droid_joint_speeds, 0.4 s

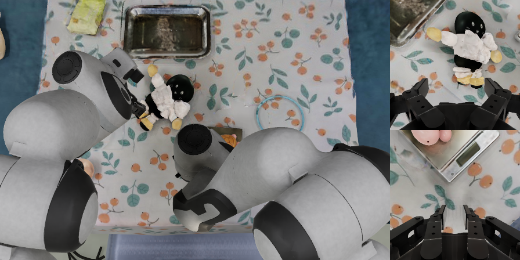R joints 11 11 25 -156 -15 166 50, 303 4 39, -1 1 -100, -70 -71 0, 26. L joints -21 6 11 -146 -48 163 35, 496 177 120, 24 -24 -94, -71 -71 0, 85. Camera -1 -19 1278, 34 2 -94, 6 -100 0

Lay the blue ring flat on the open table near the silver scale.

[-0.21, -0.13, -0.07, 0.14, 0.25, -0.23, -0.67, 0.69, 0.00, 0.00, 0.00, 0.00, 0.00, 0.00, 0.00, 0.00]
